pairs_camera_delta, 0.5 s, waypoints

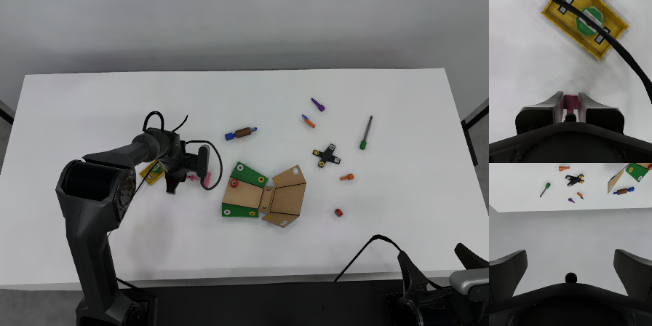R 326 160 605, -15 -62 77, -99 10 -11, 99. L -174 35 976, 2 35 94, 14 -93 35, 16. Camera 954, -2 -38 -93

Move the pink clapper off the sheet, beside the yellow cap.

L: position x=-6 y=+21 z=+24 rotation rx=-2.2 ry=-0.1 rz=-0.4 grip=-16
